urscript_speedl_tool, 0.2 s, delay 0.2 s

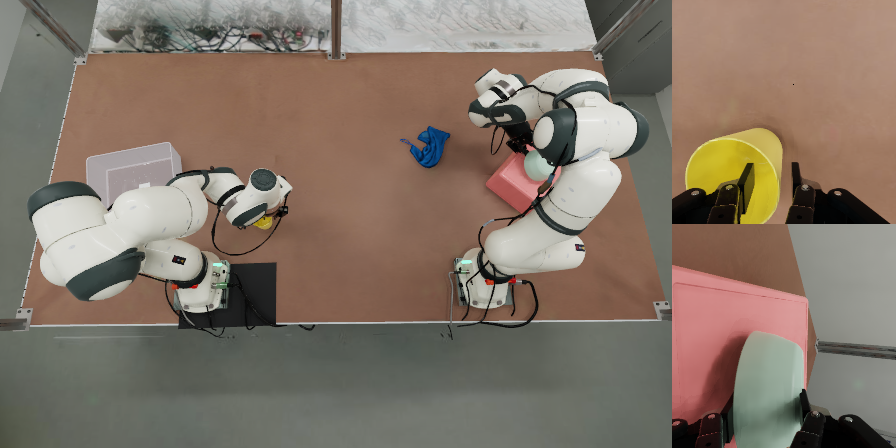R 739 1080 559, 67 43 -61, 33 -90 -27, 51. L -242 1162 350, -14 99 1, 99 14 3, 35. Camera 1238, 0 96 27, 100 0 0

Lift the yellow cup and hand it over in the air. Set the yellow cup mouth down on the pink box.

speedl(in_tool([0.002, -0.007, 0.003, 0.11, 0.00, 0.01]), a=5) # right
rq_move(11) # right
speedl(in_tool([0.000, -0.002, 0.001, 0.02, 0.01, 0.03]), a=5) # left
rq_move(254) # left
